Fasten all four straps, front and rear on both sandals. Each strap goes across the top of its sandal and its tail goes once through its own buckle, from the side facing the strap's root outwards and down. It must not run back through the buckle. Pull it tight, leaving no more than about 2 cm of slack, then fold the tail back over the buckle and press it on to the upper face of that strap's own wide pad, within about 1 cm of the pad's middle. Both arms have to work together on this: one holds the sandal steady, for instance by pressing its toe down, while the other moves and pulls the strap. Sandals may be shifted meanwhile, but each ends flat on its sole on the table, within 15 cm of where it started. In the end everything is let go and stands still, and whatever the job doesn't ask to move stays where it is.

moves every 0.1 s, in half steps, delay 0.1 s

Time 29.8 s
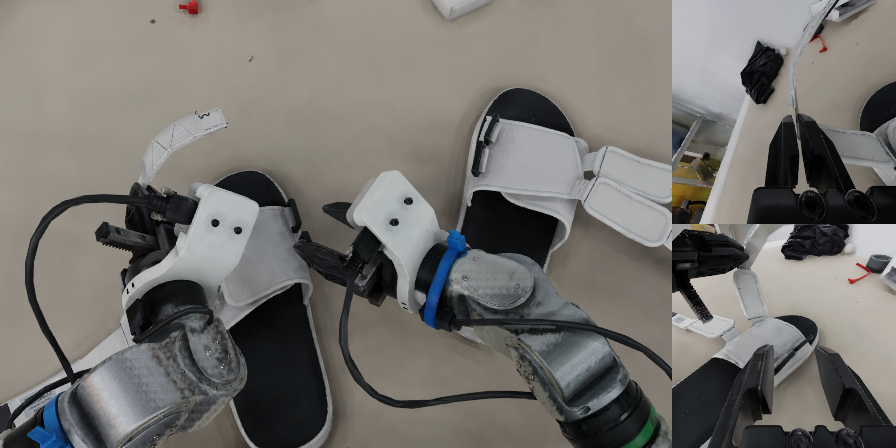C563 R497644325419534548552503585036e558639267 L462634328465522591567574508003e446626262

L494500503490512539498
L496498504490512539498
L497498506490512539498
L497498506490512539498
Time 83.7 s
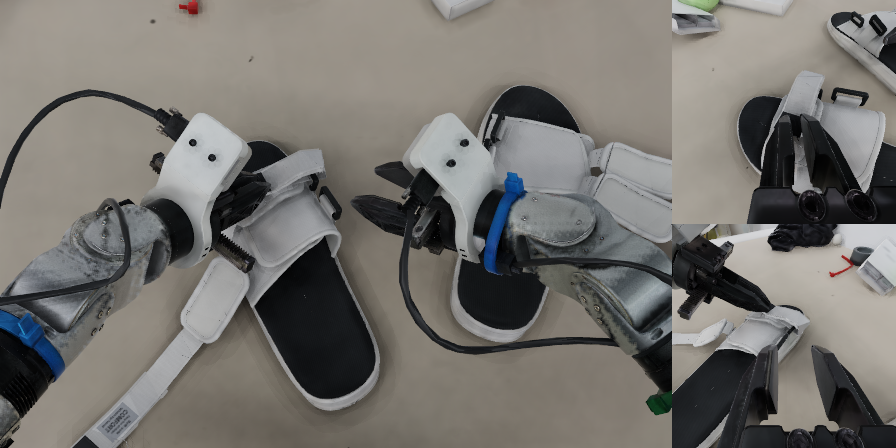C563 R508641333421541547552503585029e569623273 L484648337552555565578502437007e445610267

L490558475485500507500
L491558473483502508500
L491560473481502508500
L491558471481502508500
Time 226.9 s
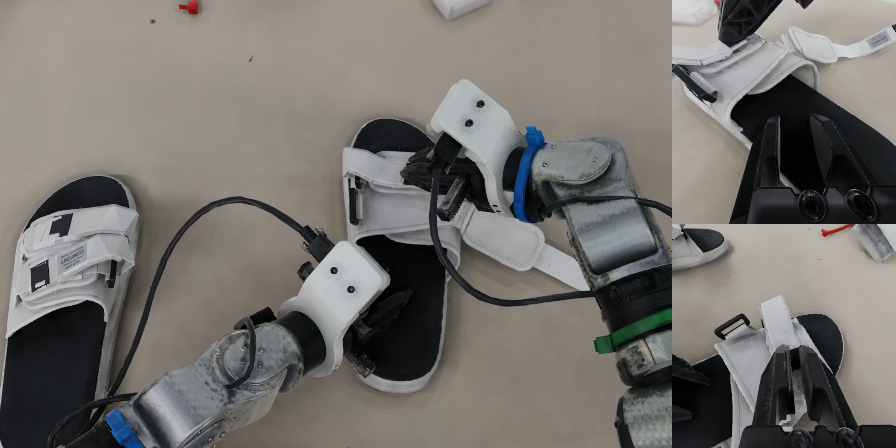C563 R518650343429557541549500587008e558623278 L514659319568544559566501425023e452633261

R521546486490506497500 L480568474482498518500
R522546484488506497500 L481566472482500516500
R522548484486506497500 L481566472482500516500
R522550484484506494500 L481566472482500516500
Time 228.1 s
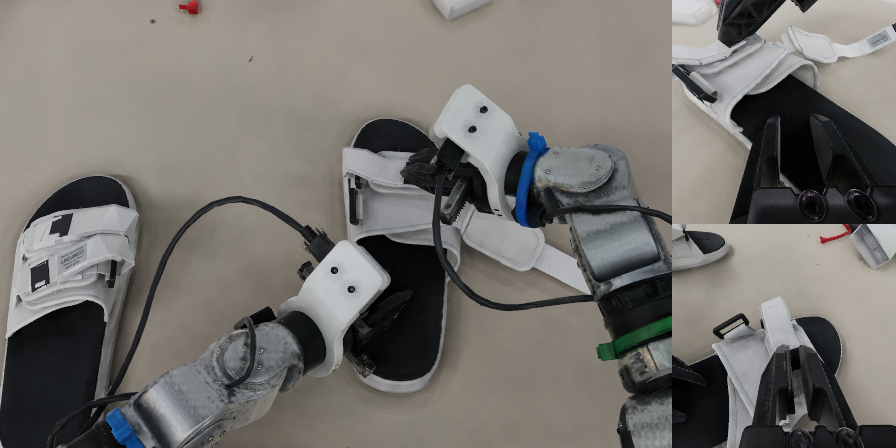C563 R518650343427554542549497587008e558625277 L514659319568544559566501424023e452633261

R522548482482506494500 L481566472482498518500
R522548484482506494500 L481566472482498518500
R522548484482508494500 L481566472480500518500
R522548484484508494500 L481566472480500516500
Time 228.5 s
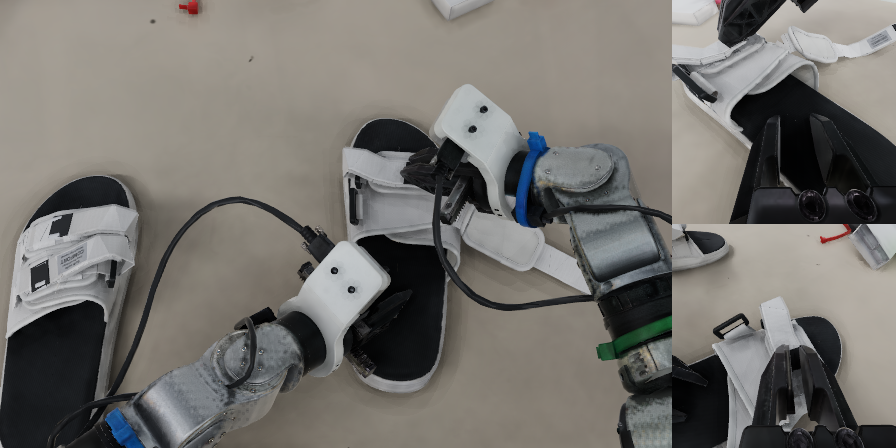C563 R518650344427554542549497587008e558625278 L514659319567544560566501425023e452633261

R522548484484506494500 L481568472480500516500
R522548484482506494500 L480566474482498516500
R515530487482506494500 L480566474482498516500
R511512493482508494500 L481566472480500516500
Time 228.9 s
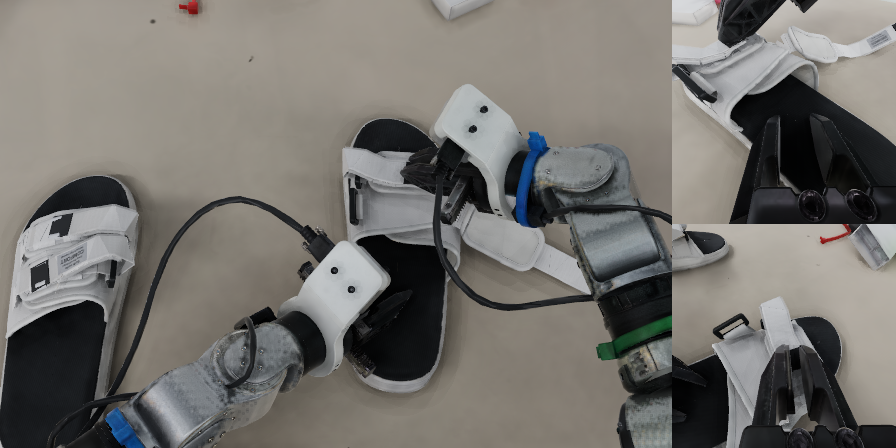C563 R518650344427554542549497587008e558624278 L514659319567544559566501425023e452633261

R513498495484506494500 L481566472480500516500
R512482497490504497500 L481568472480500518500
R520470496494504497500 L480568474482498518500
R523458494 L480568474482500518500
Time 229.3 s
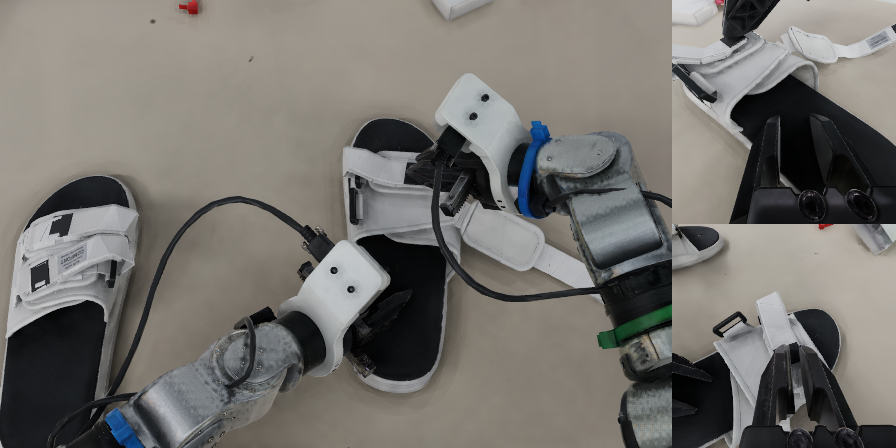C563 R520649343431560541552502586008e558622279 L514659319568544559566501425023e452633261

R513470493 L481568472480500516500
R505486494 L481568472480500518500
R500494498 L481568472480498518500
R502496498 L481568472480498518500
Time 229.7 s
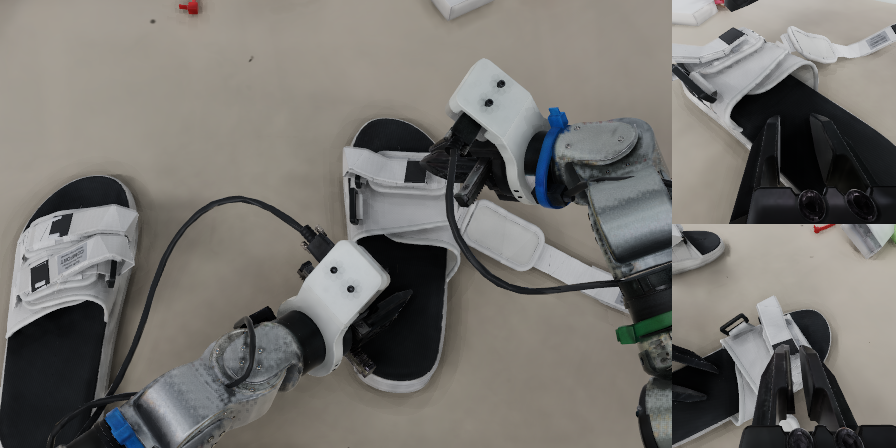C563 R522645343432561540552501585008e560620279 L514659319568544559565501424023e452633261

R502496500 L481568472482498518500
R502496500 L481568472482500516500
L481568472482500516500
L481568472480500516500
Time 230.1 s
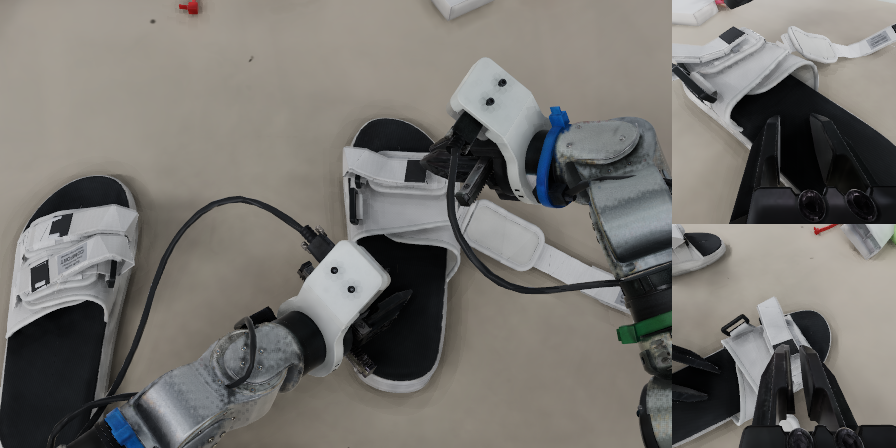C563 R522644343432561540552502585008e560620279 L514659319568544560566501425023e452633261

L480568474480500518500
L480568474480498518500
L481568472482498518500
L481568472482498518500
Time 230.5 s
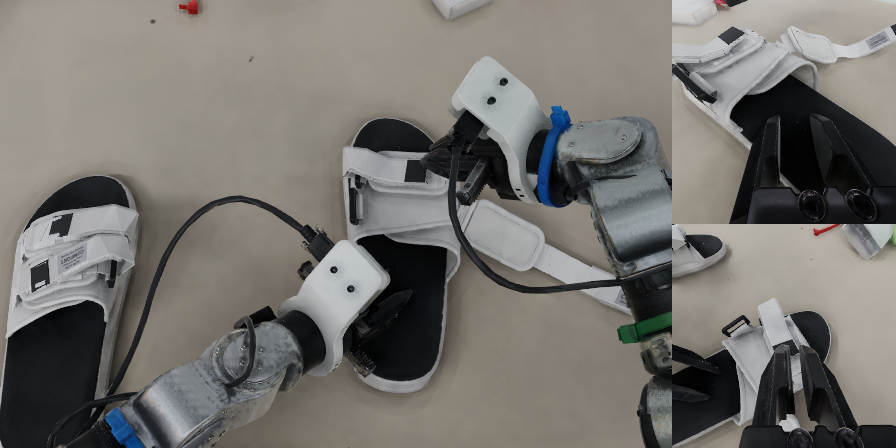C563 R522644343431560540552502585008e560620279 L514659319568544559565501424023e452633261

L481568472480500518500
L481568472480500518500
L481568472480500518500
L481568472480500516500
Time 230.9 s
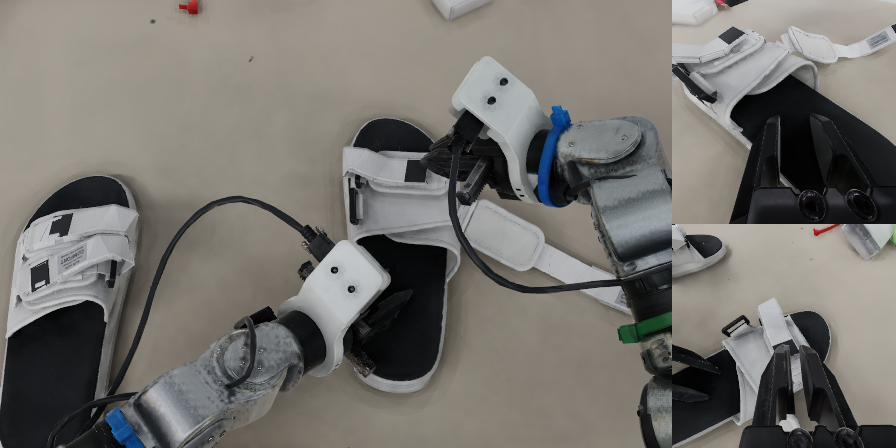C563 R522644343431560540552502585008e560620279 L514659319568544559566501425023e452633261

L481568472480500516500
R494512499498488500500 L481568472482498516500
R486522499498478498500 L480568474482498518500
R488530499500482496500 L481568472482500518500
R492534497501488494500 L481568472480500518500
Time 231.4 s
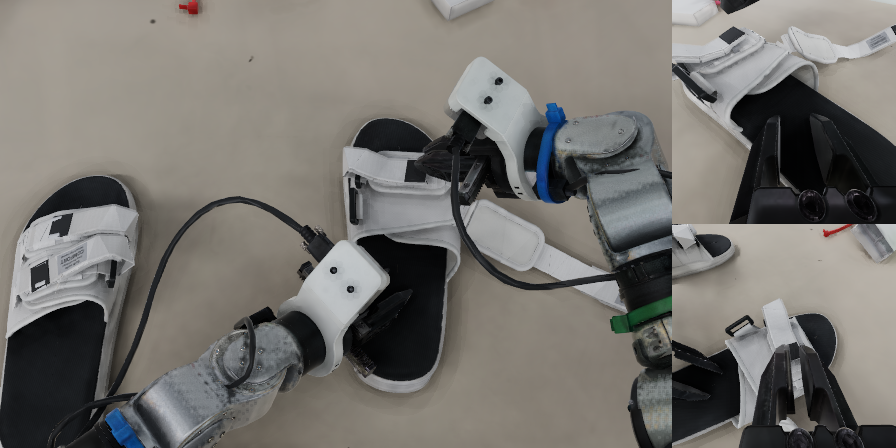C563 R521646343428560535546504589008e558619280 L514659319568543559566501425023e452633261

R496528498500494496500 L481568472480500518500
R500530498 L481568472480500518500
R500520500 L481568472480500518500
R500520502 L481568472480500518500
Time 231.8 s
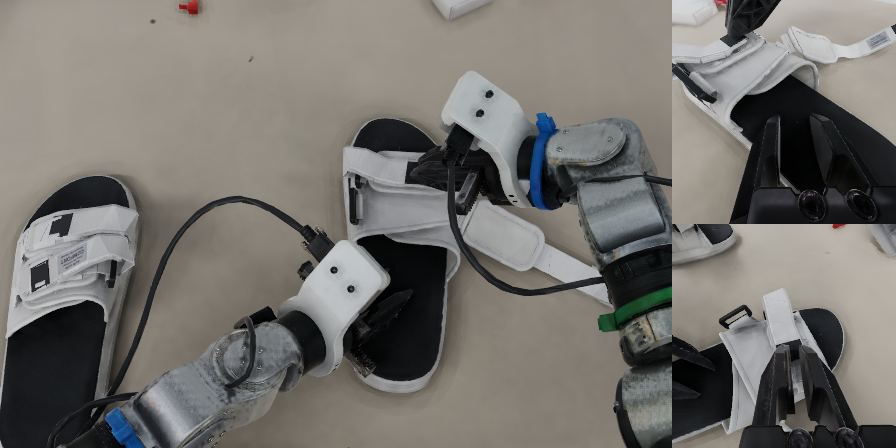C563 R520650343427560533543503590008e556619280 L514659319568543559566501424023e452633261

R498514504 L481568472482498518500
R495510508 L481568472482498518500
R495506508 L481568472482498516500
R497506506 L481568472480500516500
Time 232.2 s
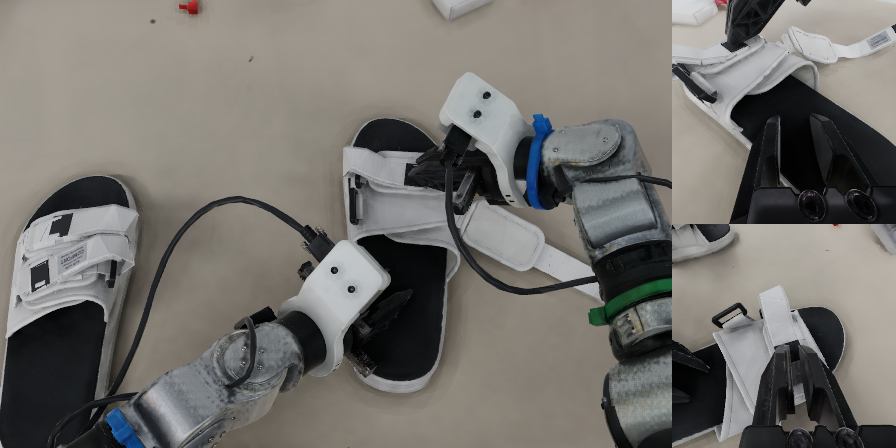C563 R520651344427560533543503590008e554619281 L514659319568544560566501425023e452633261

R500512500 L481568472480500518500
R503518494 L481568472480500518500
R505524490 L481568472480500518500
R507528489 L481568472480500518500
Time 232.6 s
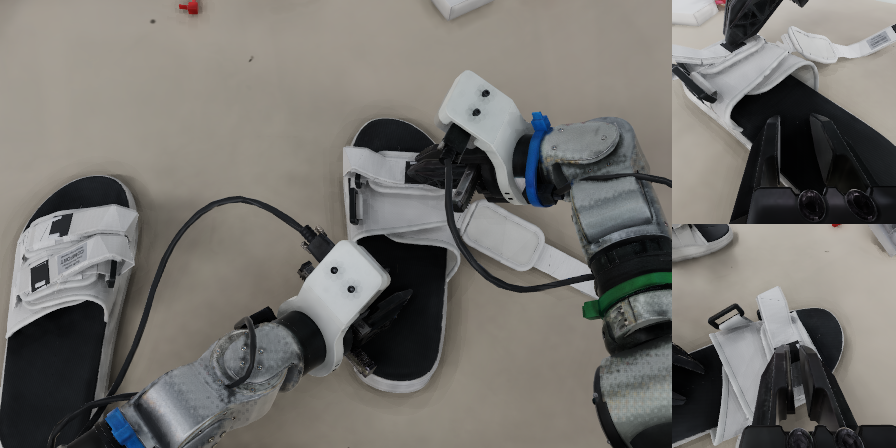C563 R520652344427560533543502590008e553618282 L514659319568544560566501425023e452633261

R507530489 L481568472480500518500
R509532489494500495500 L481568472480500516500
R511536487492500495500 L481568472480500516500
R511540485492502495500 L480566474482498516500
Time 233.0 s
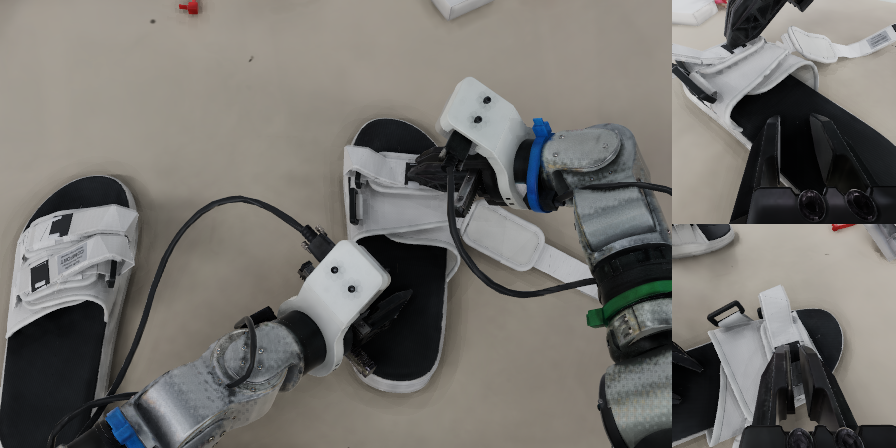C563 R520652344426558534542500591008e554619281 L514659319568544559566501425023e452633261

R512544483492502495500 L478566474482498518500
R512542483491502493500 L481566472482498518500
R512542483489502493500 L481568472480500518500
R514544483487502493500 L481568472480500516500
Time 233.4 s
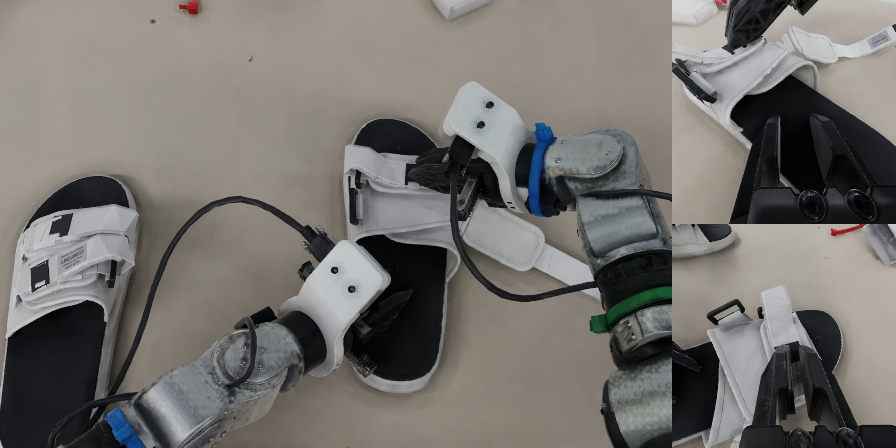C563 R520652344425556535541498591008e555620280 L514659319567544560566501425023e452633261

R514544483487502493500 L481568472480500516500
R512542483487502493500 L480566474482498516500
R512542483487504493500 L481566472482498516500
R512542483487504493500 L481566472480500516500
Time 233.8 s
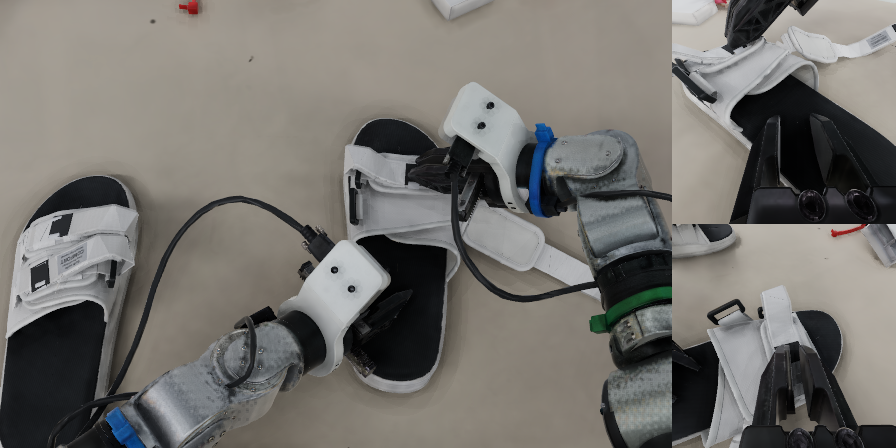C563 R520652344425556535541498591008e555620280 L514659319568544559566501425023e452633261

R514542483487504493500 L481566472480500518500
R514542483487502493500 L481568472480500518500
R512544483487502493500 L481568472482500518500
R512542483487502493500 L481566472482500516500
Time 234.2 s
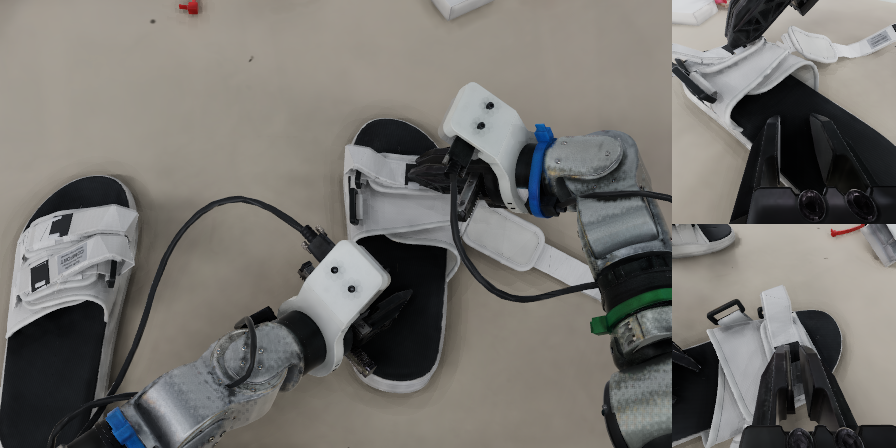C563 R520652344425556535541498591008e555620280 L514659319568544559566501425023e452633261

R512542483485504492500 L481566472480500516500
R512542483485504492500 L481566472480500516500
R509522487485504492500 L480566474482498518500
R505500492487502493500 L478566474482498518500
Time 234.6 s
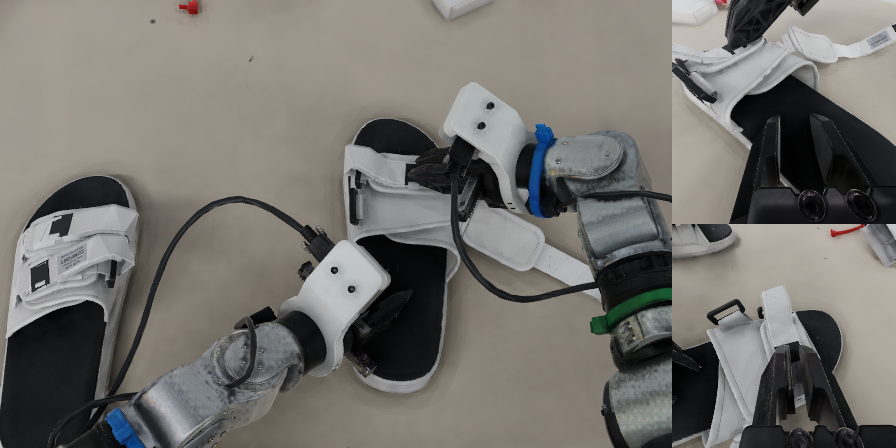C563 R520652344425556535542498591008e555620280 L514659319568544559566501425023e452633261

R509480491489502493500 L482562474480500518500
R511464491492502495500 L482556474480500516500
R519452490500508500500 L488550477480500516500
R526456484501516506500 L492544479482498516500
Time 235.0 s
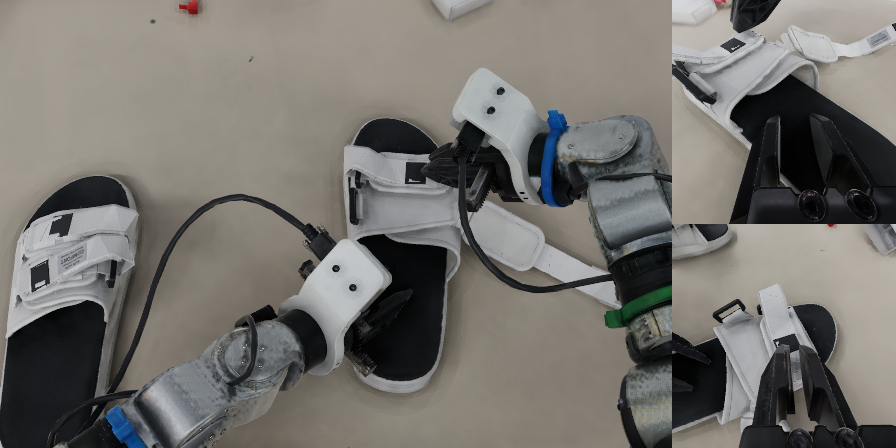C563 R523648343429561534544502590008e558619280 L514659319567545559565501424023e452632262

R540468480505532513505 L504544478482498516500
R546476478506542519505 L516542479485500513500
R550478479510550521508 L526542478485502511500
R554474483512554523506 L530540477487502511500
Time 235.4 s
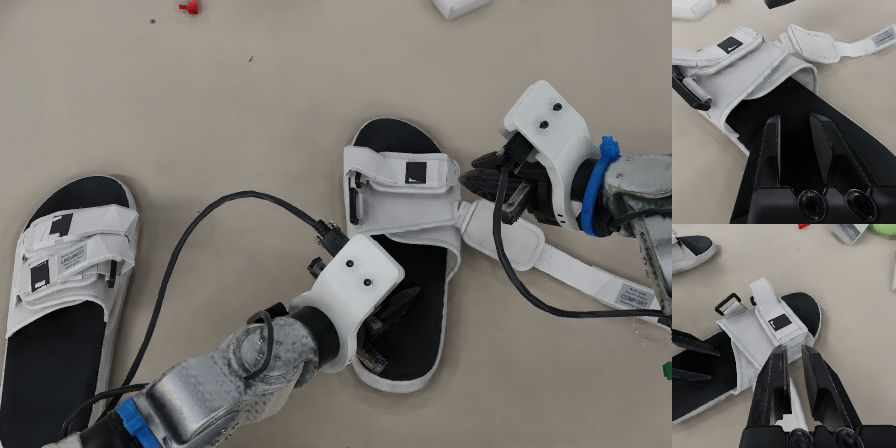C563 R532646339433556549562506578014e568625272 L516659319564548560567502426023e454632263

R560476484514556521508 L522524476487502511500
R566476484514556521506 L512508475487502511500
R568478482512556521509 L493476471489504507500
R572480481512558521506 L479446470494504503500
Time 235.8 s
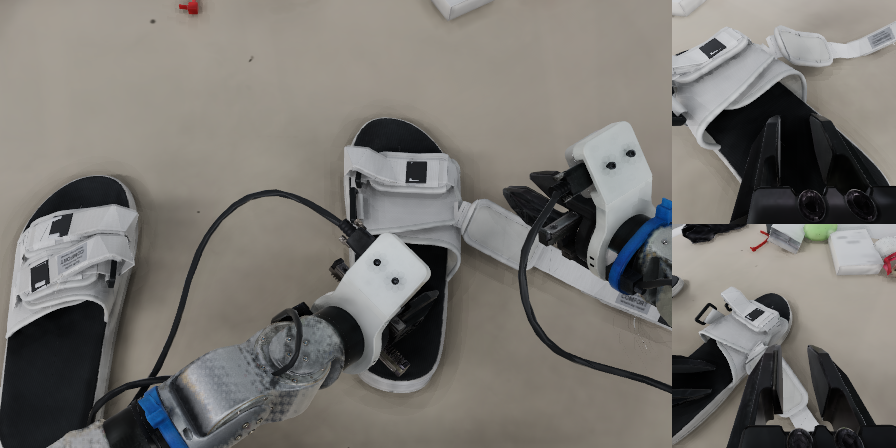C563 R542645336446546570582511557023e572634262 L520659318563552558567502426023e457632265

R572486479512560521508 L455428488505502492500
R575490477510560519506 L442428500511502485500
R550492485507538511500 L423446529518502476512
R525496492502516502500 L417454550525504468512
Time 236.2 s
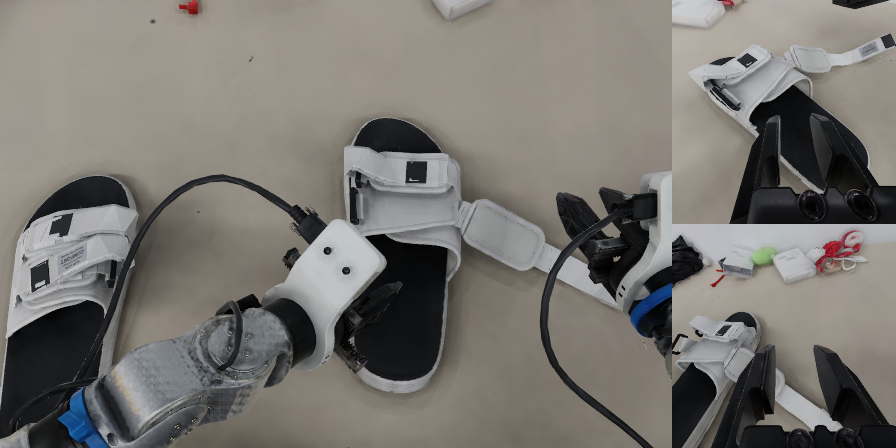C563 R556642331471535589595521522033e567643253 L509648317565549558567500426025e448627262

R506502497e492504499 L441472545522502478506
R500506496e492504501 L472484523513500491500
R500504498 L496496504
R498506498 L496504502
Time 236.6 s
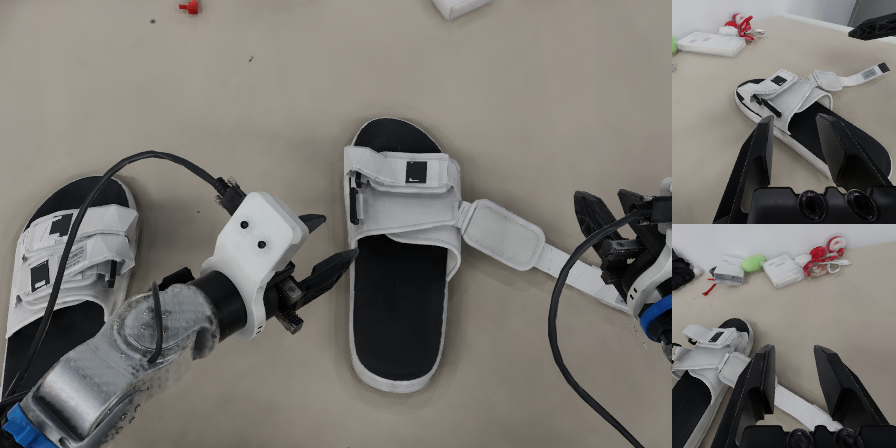C563 R558641331475534591596522518034e565644253 L501643322571535562566499425034e443627258

R496506498 L496506502
R496506498 L496506500
R498504498 L496504500
hold
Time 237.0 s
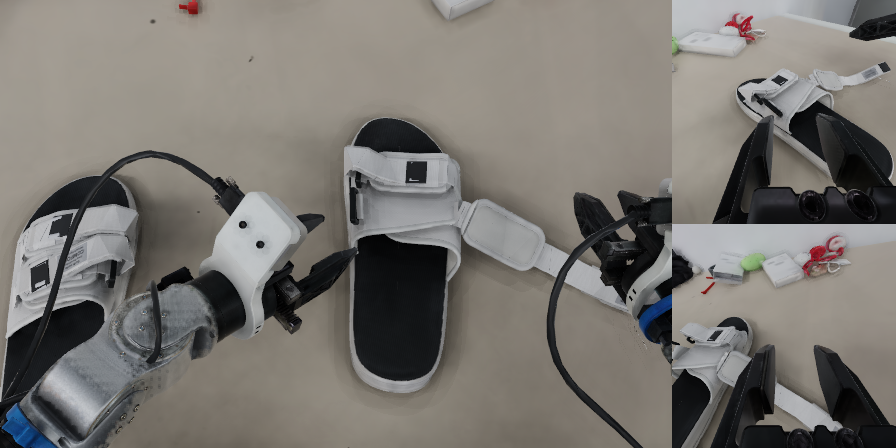C563 R558642331475534591596522518034e565644253 L501643322571535562566499425034e443627257

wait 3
R498498500502500500500e498502498
R496494504506502501500e498502498
R493484507510502501500e500502496
R491470509516504502500e500502496
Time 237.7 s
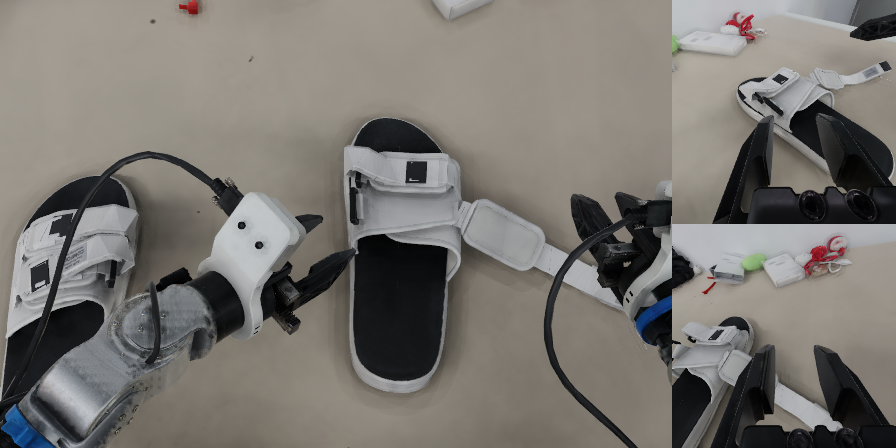C563 R558642331476533591596521518034e565645252 L500643322570535562566499425034e443627257

R487460511522504504500e501502494
R485452511527506509500e501502490
R481446508529508513500e501504488
R482438504530510519500e501504488
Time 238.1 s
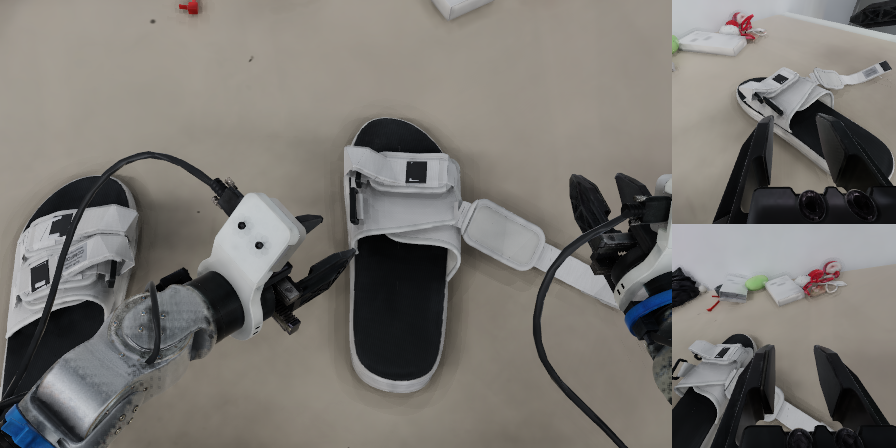C563 R556636332478521595596521517034e565645251 L500643322570535562566499425034e443627257

R486436501532512525500e501504488
R490438495529516531500e501504486
R497442492526518539500e501504486
R503448486522520544500e501504486
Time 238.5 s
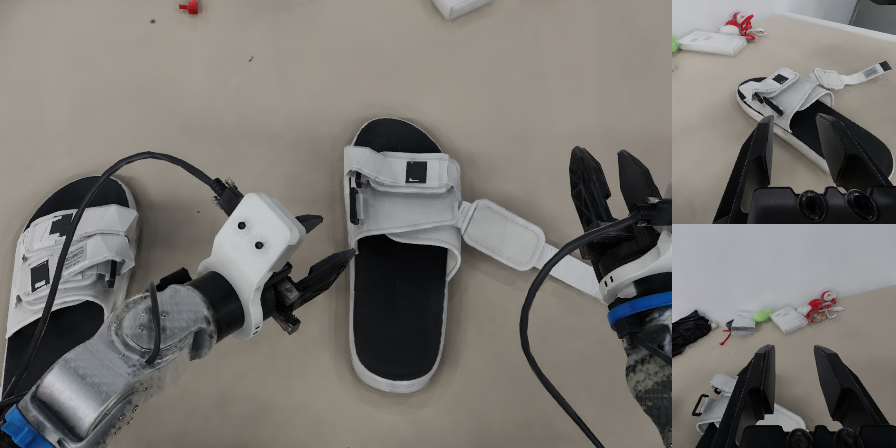C563 R554626332485502599594532514034e565646248 L500643322570535562566499425034e443627257

R514460483515522552500e502502484
R522474480509524557500e502502484
R528492479502524560500e502502482
R532510477496526564500e502502482
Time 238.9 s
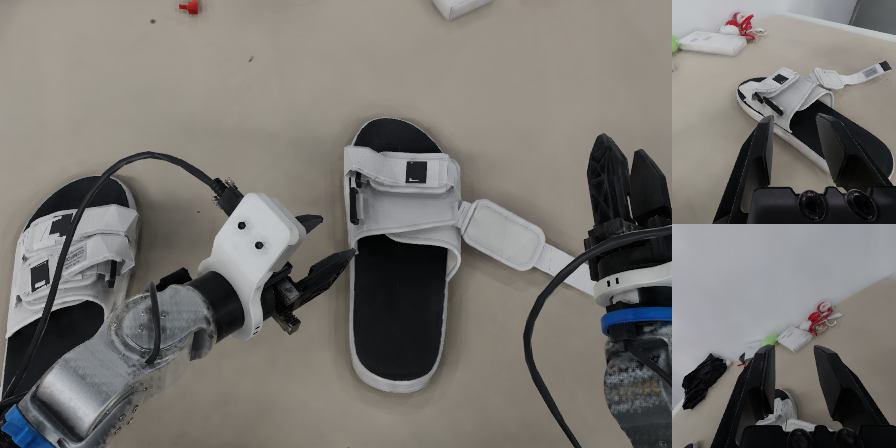C563 R556621329500491600581559505034e566647245 L500643322570535562566499425034e443627257

R533528475488526565500e502502482
R531544473480524566500e502502484
R527558472474522566500e502502484
R521568470470522561500e502502484
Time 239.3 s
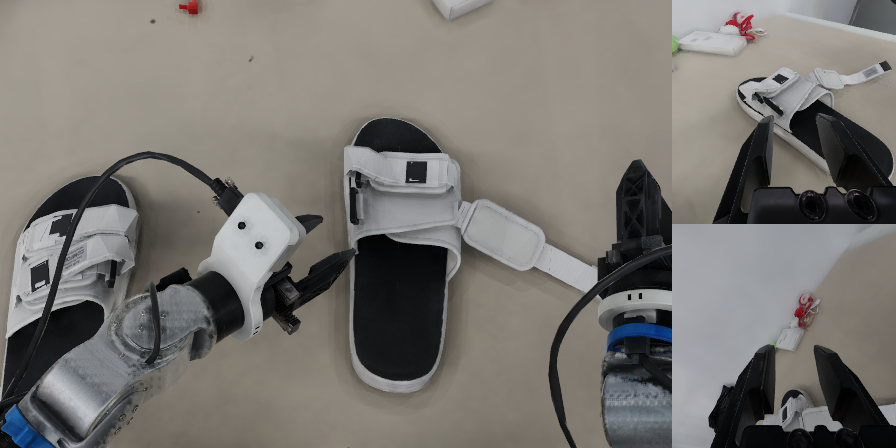C563 R561627324517504598552585488034e566647242 L500643322570535562566499425034e443627257

R515576469468520557500e501500486
R507576467467518553500e501500486
R501572466467514547500e501500488
R497564468470512541500e501500488
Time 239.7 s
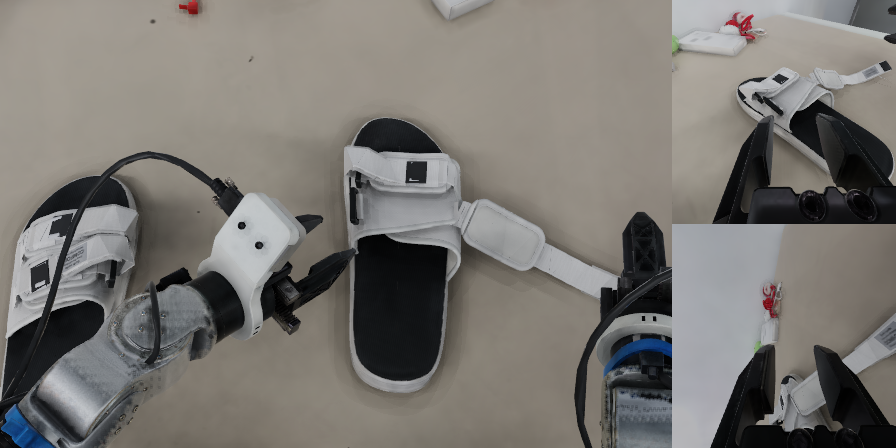C563 R563641318522530593518592466034e566647240 L500643322570535562566499425034e443627257

R497556472475510534500e501500490
R496542476480508524500e501500492
R498528484487506515500e503500494
R501514492493504505500e502500498
